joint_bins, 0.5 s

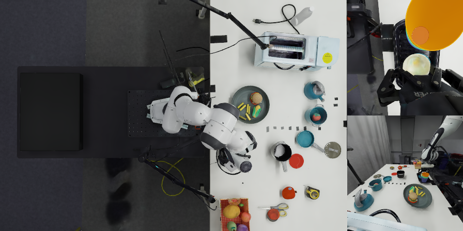R joints -19 23 -16 -140 29 153 30, 358 -258 37, -3 15 -99, 100 -2 -3, 82. Camera -50 -53 1992, 2 1 -100, 100 -1 2

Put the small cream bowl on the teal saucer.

128 128 128 128 128 128 128 118
